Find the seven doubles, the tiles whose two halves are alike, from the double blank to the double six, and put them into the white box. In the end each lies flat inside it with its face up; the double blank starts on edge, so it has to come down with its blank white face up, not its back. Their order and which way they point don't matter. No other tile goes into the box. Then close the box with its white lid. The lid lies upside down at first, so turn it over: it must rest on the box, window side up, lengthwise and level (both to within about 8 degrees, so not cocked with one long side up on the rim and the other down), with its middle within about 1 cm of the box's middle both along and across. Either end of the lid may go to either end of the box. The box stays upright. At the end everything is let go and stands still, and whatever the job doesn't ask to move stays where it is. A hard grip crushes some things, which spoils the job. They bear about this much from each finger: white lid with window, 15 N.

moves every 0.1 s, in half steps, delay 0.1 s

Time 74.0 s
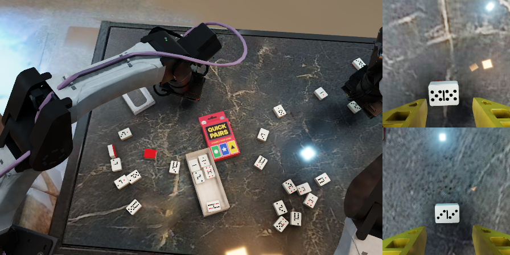C568 R607670335530594517555498416042 L498676347509596528596499472040

L489530496
L491528496
L491528496
L491526496
L491520498
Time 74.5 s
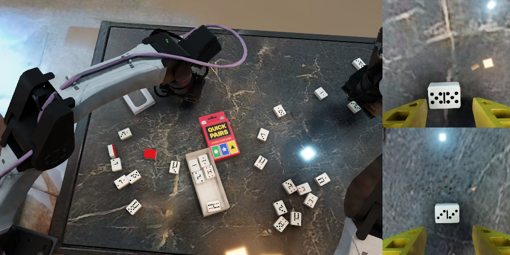C568 R607670335530594517555498416042 L497678347507596527596500472040

L494508499
hold
L500496502
L502494502
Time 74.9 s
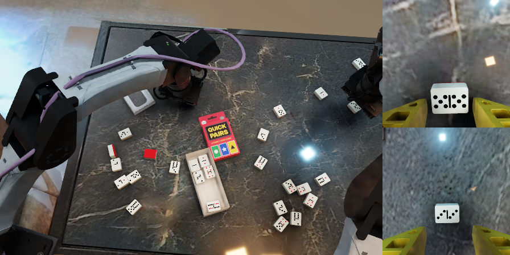C568 R607670335530594517555498416042 L496681346506597526596501473040

L502494502
L502494500
L502494500
L502496500
L502496500
L502496500
L502496502
L502496500502500498484
L502496500502500498484
L502496500502500498491
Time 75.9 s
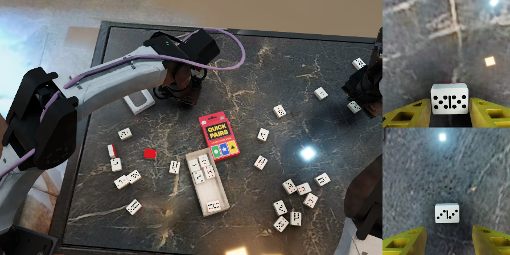C568 R607670335530594517555498416042 L496681347506596526596501473031

L500496498
L500496498
L500496498
L500494498500500500507
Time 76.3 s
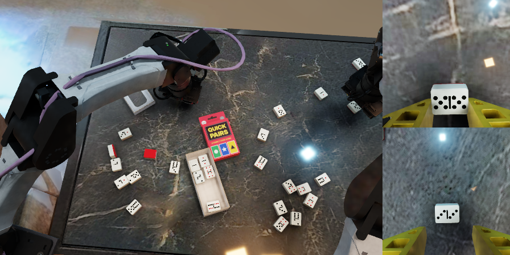C568 R607670335530594517555498416042 L496681347507596526596501473029

L500496500
L500484498
L500474498
L496446491497500503500
L494418483495502505500
L510404463497518503500
L522406442498534498500
